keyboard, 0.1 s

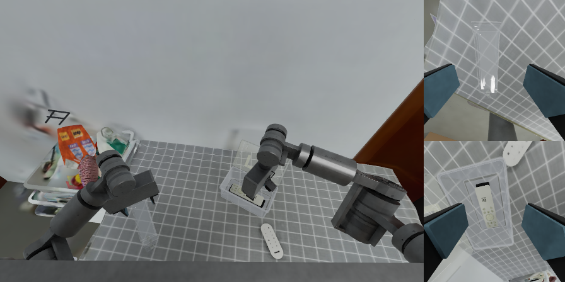R 159 642 346, 0 100 0, -66 0 -75, 66. L -245 656 292, -4 100 6, 88 1 47, 82. Base. Camera 788, 0 75 66, 100 0 0

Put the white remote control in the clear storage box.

R> d7 r13 s16 e4 L> x1
